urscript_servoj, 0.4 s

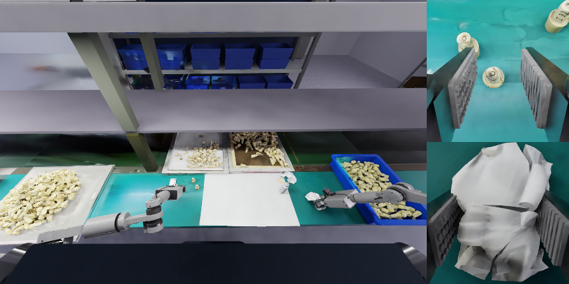R joints -112 34 68 -99 67 26 -6, 370 -554 29, 33 17 -93, 46 -89 0, 48. L joints 70 96 -30 -94 15 83 -80, 424 191 74, 57 -1 -82, -2 -100 0, 32. Torso joints 190. Base. Camera 59 1 818, 69 0 -73, 0 -100 0
servoj([-1.9553, 0.6010, 1.1955, -1.7238, 1.1610, 0.4518, -0.0984]) # right
rq_move(103) # right
servoj([1.2182, 1.6693, -0.5179, -1.6479, 0.2576, 1.4489, -1.3912]) # left
rq_move(153) # left
set_torso([0.190])
set_base([0.000, 0.000, 0.0000])

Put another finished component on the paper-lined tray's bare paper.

servoj([-1.9362, 0.6125, 1.1847, -1.7045, 1.1728, 0.4626, -0.1138]) # right
rq_move(112) # right
servoj([1.2206, 1.6636, -0.5026, -1.6405, 0.2555, 1.4393, -1.4123]) # left
rq_move(150) # left
